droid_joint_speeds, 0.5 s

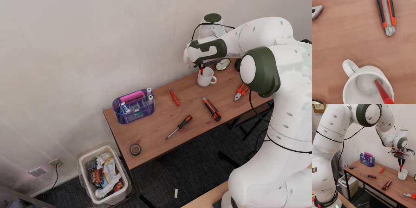R joints -28 29 9 -107 -13 141 -133, 622 -234 137, 1 -12 -99, 23 97 -11, 15. Camera 41 357 1031, 47 -25 -85, -47 -88 0

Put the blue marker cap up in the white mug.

[0.00, -0.11, 0.02, 0.00, 0.03, -0.11, -0.02, 0.75]
